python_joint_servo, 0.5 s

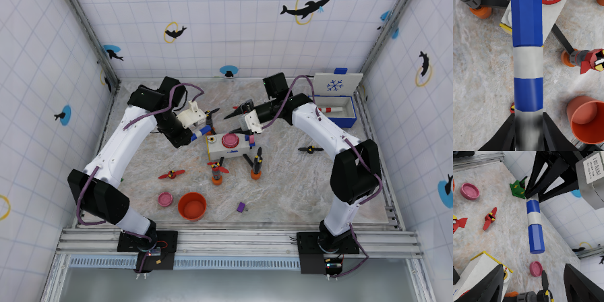R joints 27 103 87 -33 -63 -94, 316 23 255, -13 92 -36, 62 36 69, 47. L joints -23 89 92 -80 8 29, 277 167 226, 16 -21 -96, -78 -62 1, 20. Camera -172 14 950, 49 2 -87, 1 -100 -2
right.servo_j([0.468, 1.794, 1.519, -0.582, -1.098, -1.634])
right.gripper.move(0.047)
left.servo_j([-0.400, 1.549, 1.604, -1.397, 0.136, 0.506])
left.gripper.move(0.020)

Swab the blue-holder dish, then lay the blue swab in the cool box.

right.servo_j([0.468, 1.794, 1.519, -0.588, -1.098, -1.634])
right.gripper.move(0.048)
left.servo_j([-0.422, 1.506, 1.620, -1.402, 0.201, 0.605])
left.gripper.move(0.000)
